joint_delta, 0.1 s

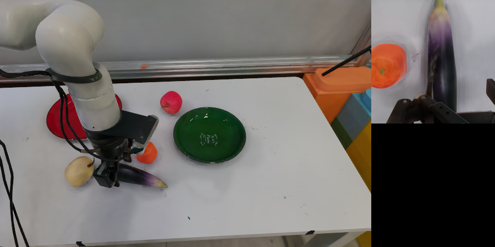R joints 41 55 -17 114 -62 84 169, 364 75 66, -1 1 -100, -99 -15 1, 70. Camera 134 -214 613, 61 28 -74, 40 -91 -1

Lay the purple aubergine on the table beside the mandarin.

R539504523460544547476503
